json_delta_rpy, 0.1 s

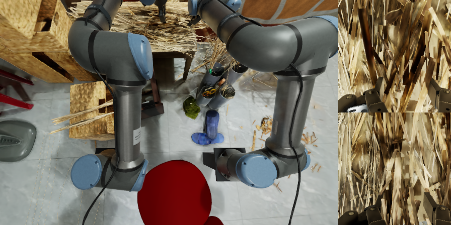R 827 -116 494, 8 42 -90, 100 -6 6, 55. L 834 33 497, 7 -17 -98, 100 -1 7, 58. Camera 82 14 1183, 24 -1 -97, 0 -100 1

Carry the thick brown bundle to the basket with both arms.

{"right": {"position": {"x": -3.3, "y": 3.9, "z": 1.2}, "grip": 0.17}, "left": {"position": {"x": -4.0, "y": 3.7, "z": 1.3}, "grip": 0.20}}
